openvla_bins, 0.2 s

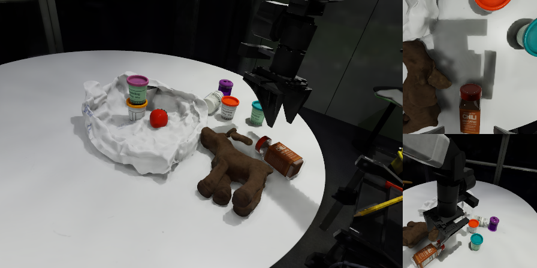R 175 -31 547, -24 84 48, 77 -14 62, 70. Camera 360, 14 -81 -56

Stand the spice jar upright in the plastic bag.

128 129 129 128 128 127 242
